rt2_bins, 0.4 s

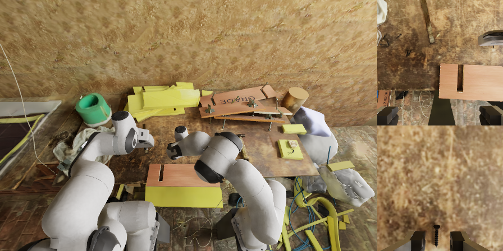R 469 62 28, 0 -2 -100, 2 -100 2, 24. L 332 308 328, 2 1 -100, 0 -100 -1, 78. Camera -117 35 1091, 62 -2 -79, -4 -100 -1

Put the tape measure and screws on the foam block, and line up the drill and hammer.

0 128 128 123 128 128 128 178 128 128 128 128 128 128 0
